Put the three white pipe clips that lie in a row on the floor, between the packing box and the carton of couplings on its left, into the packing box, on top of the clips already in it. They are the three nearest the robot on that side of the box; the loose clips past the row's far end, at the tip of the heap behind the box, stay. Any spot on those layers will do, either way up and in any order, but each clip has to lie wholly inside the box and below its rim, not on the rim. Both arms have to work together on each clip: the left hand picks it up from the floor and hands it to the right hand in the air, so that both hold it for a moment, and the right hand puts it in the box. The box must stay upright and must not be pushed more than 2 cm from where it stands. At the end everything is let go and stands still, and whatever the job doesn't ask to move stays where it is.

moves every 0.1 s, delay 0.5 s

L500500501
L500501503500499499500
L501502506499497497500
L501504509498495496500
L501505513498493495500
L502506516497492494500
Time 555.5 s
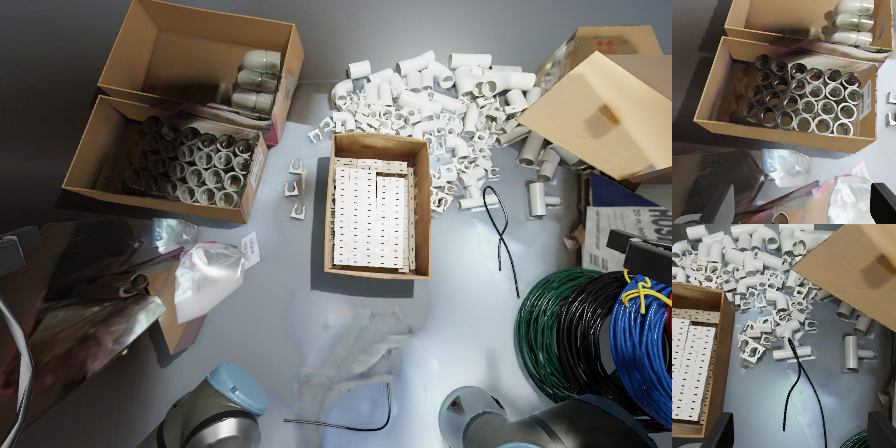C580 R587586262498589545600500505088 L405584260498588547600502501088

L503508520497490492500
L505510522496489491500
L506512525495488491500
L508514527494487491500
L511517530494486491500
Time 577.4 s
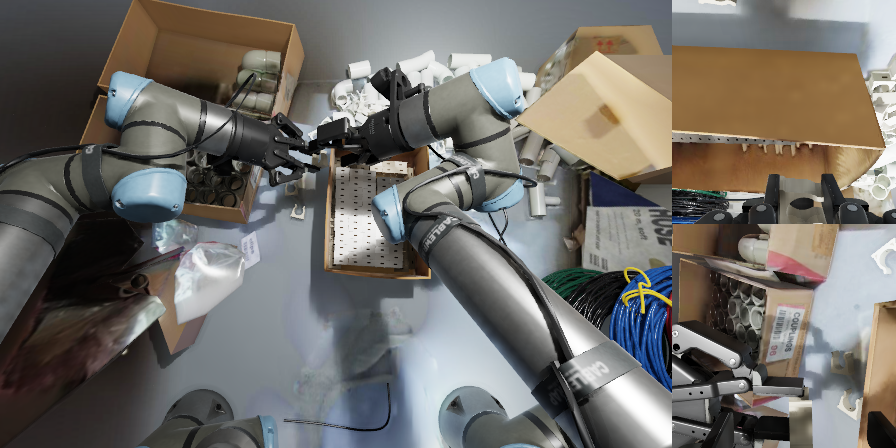C580 R491638305425566498566575501088 L488641305575566501498501600031

R500500500500500500465
R500500500500500500481
R500500500500500500486
R500500500500500500486
R500500500500500500486
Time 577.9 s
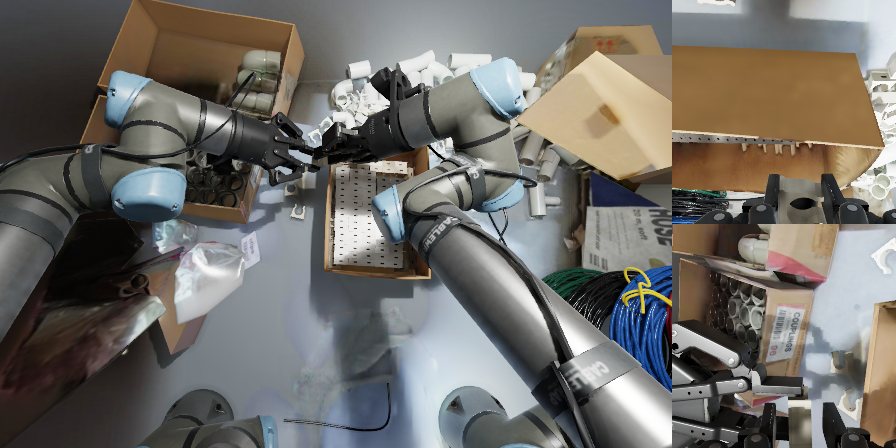C580 R491638305425566498566575501027 L488641305575566501498500600031

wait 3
L501500500500501500526
L501500500500501500526
R505503500500500498490 L495502500500500500526
R510507500500500497490 L489506499500500500518
R514508499499500496490 L484508499500500500506
R514508499499500492490 L485509498500500504500
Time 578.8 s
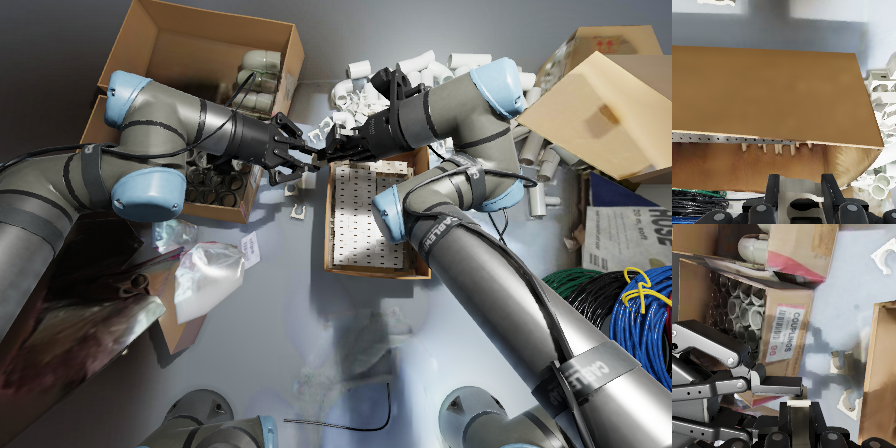C580 R491638305425566498566575501015 L488641305575566501498500600031

R514508498498500489490 L485511498499499507500
R513508499498500487490 L486511497499499510500
R513508498498500487490 L487511497499499511500
R513508498498500487490 L487511497499499513500
R512508498498500487490 L488512498498498513500
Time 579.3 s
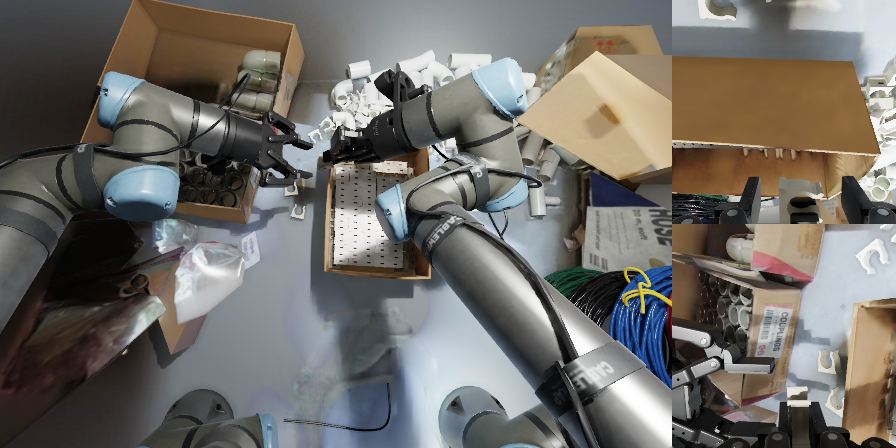C580 R494641305427569498569573500014 L484643305575566501499500600057

R512509498498500487490 L488513498498498514500
R511509498498500486490 L489513499499498514500
R512509498498500487490 L489513498499499514500
R511509499498500487490 L490513498499499513500
R512510499499500487490 L491514498499499513500
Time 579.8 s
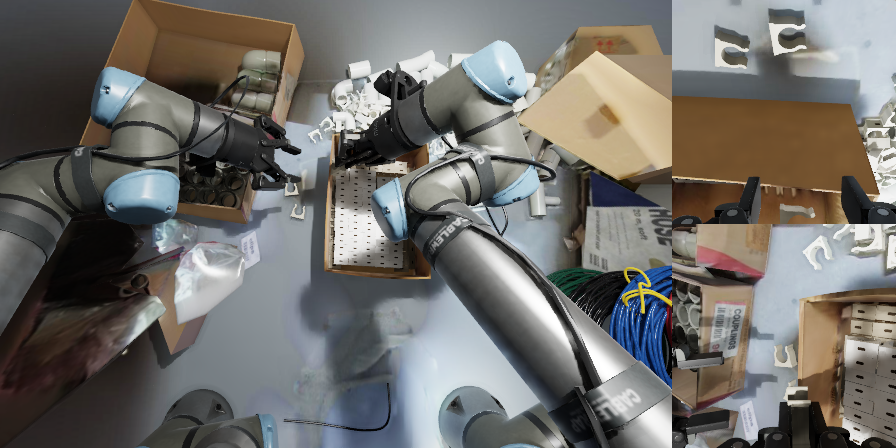C580 R500645305443582495582557498014 L478647304563578501497501600057

R511511498499500486490 L491515499500499514500
R511512498498500487490 L492516498499498514500
R510512498498500487490 L492517498499498514500
R510512498498500487490 L493517497499498513500
R506508498499500491490 L496511499500499508500
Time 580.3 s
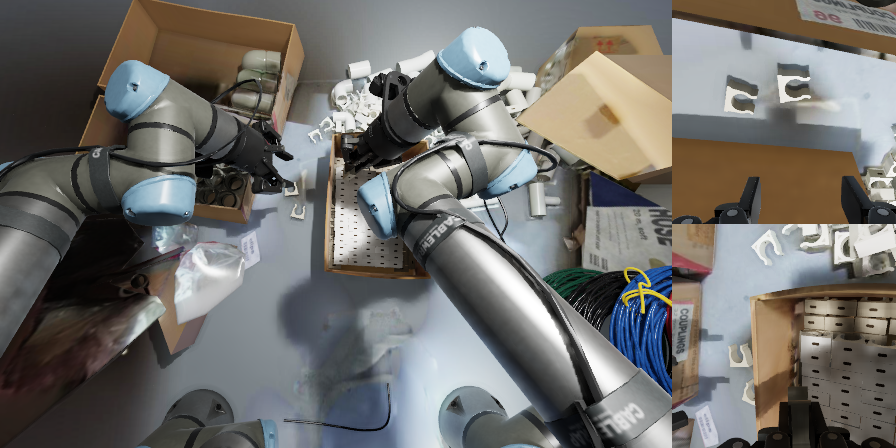C580 R506650304461592493592539496014 L473653303545589501494502600057

R505507499499500492490 L497511498499499507500
R505507499499501492490 L497512498499499508500
R506509499499500490490 L496514498499499510500
R506509499499500491490 L497511500500499509500
R504507499500500494490 L498509500500499506500
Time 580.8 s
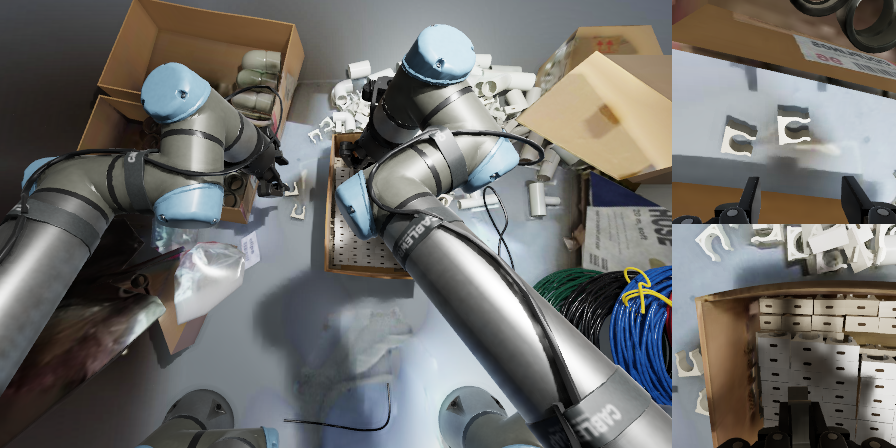C580 R511655303480598490598519495014 L469659303525597501491501600057

R503506499500500496490 L499508500500499506500
R503506499 L498508500500499505500
R503506499500500498490 L499509499499500505500
R503506499500500498490 L499508500499500504500
R503506500 L499507499499500504500
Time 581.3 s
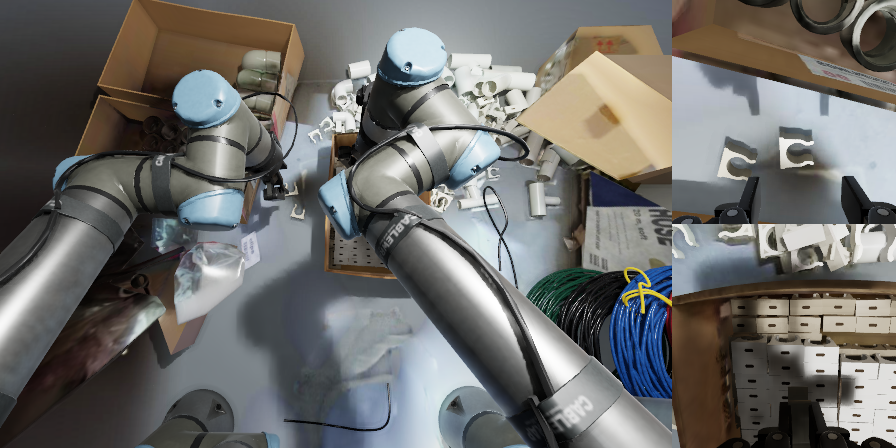C580 R513658303493599489600506495014 L468664302512599500490501599057

R502506499499500498490 L499507499500499504500
R502505499 L499506500500499503500
R502504499500500498490 L500507499500499503500
R501503500 L499506499
R500504499 L500504500
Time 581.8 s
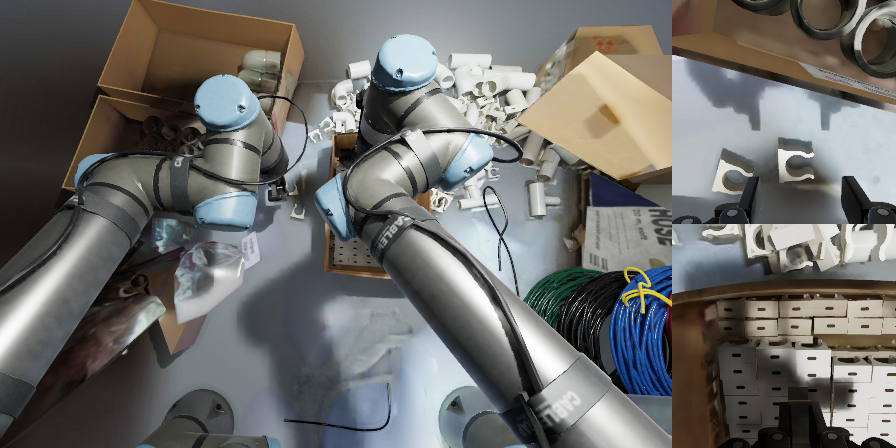C580 R515661303497599489600503495014 L467667302505600500489501599057

R500503499 L500505499
R500504499 L500505499
R500503500 L499505499
R500504500 L499505498
R501503499 L500505498
